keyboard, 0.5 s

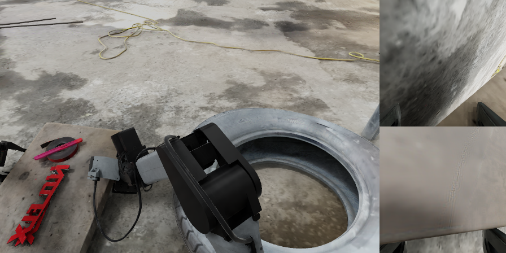R -196 575 558, -45 66 60, 7 -64 76, 67. L -508 583 610, 60 61 52, 15 -72 68, 67. Camera 630, 0 59 81, 100 0 0

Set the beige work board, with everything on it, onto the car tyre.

R> a1 r1 s3 e1 j1 z9 L> r1 s3 k1 l1 z9
